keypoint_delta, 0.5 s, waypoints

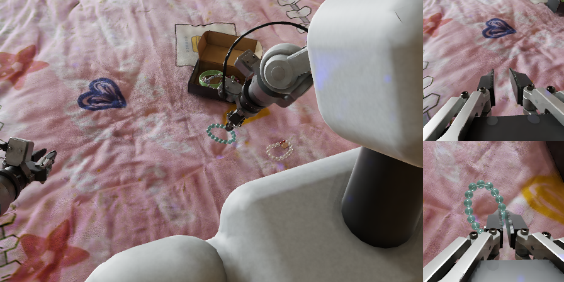R 38 956 656, -30 94 17, 64 6 77, 10. L -365 887 542, 15 62 77, 98 0 -20, 19. Camera 1021, -1 84 54, 100 1 0

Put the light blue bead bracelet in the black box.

R499480506505501508493500493 L500500500505500500496500501
